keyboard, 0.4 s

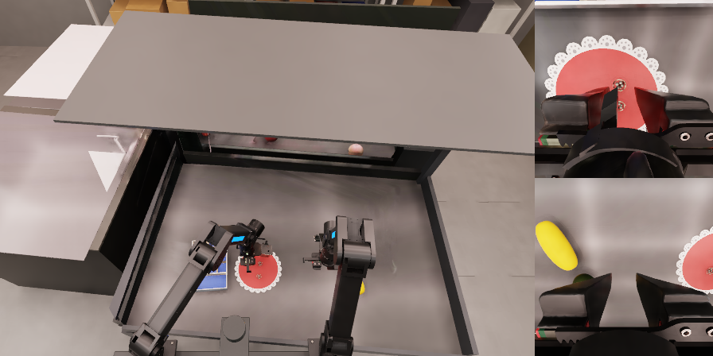R 239 1149 393, 0 100 -2, -100 0 0, 30. L -49 1291 479, 3 100 0, -6 1 100, 31. Camera 1344, 2 82 57, 100 -2 0

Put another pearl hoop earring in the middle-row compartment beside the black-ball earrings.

L> d7 f10 s2
